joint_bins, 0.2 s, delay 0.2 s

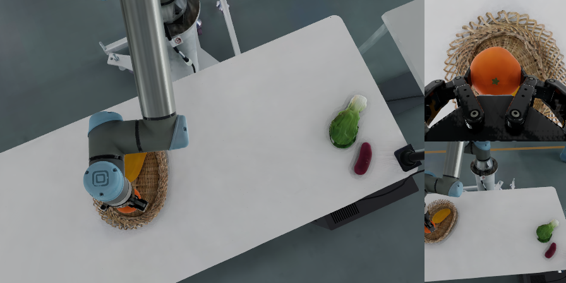R joints 100 -117 -96 -49 85 31, 676 -40 101, 16 -6 -98, -37 -93 0, 69. Camera 633 205 1073, -15 -1 -99, -6 100 0

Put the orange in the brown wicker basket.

128 123 126 135 128 128 84
